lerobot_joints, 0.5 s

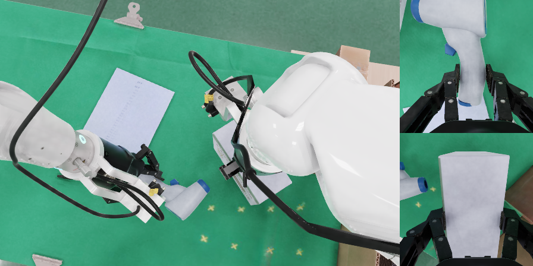R joints 123 -77 -109 73 -86 -71 105, 471 -114 203, 17 2 -99, 69 -72 10, 62. L joints -83 67 64 -72 109 75 -9, 409 56 92, 6 -33 -94, -85 48 -22, 36. Camera 283 -66 895, 29 6 -95, 21 -98 0
{"right_j1.pos": 123.3, "right_j2.pos": -77.1, "right_j3.pos": -108.8, "right_j4.pos": 72.5, "right_j5.pos": -86.5, "right_j6.pos": -70.9, "right_j7.pos": 104.5, "right_grip.pos": 63, "left_j1.pos": -83.3, "left_j2.pos": 66.8, "left_j3.pos": 63.8, "left_j4.pos": -72.3, "left_j5.pos": 108.8, "left_j6.pos": 75.3, "left_j7.pos": -9.4, "left_grip.pos": 36}

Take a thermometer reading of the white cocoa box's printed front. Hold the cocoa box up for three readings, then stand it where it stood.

{"right_j1.pos": 124.3, "right_j2.pos": -79.1, "right_j3.pos": -108.8, "right_j4.pos": 76.8, "right_j5.pos": -89.3, "right_j6.pos": -70.1, "right_j7.pos": 101.2, "right_grip.pos": 22, "left_j1.pos": -83.7, "left_j2.pos": 66.6, "left_j3.pos": 63.5, "left_j4.pos": -72.1, "left_j5.pos": 108.3, "left_j6.pos": 75.4, "left_j7.pos": -9.2, "left_grip.pos": 0}
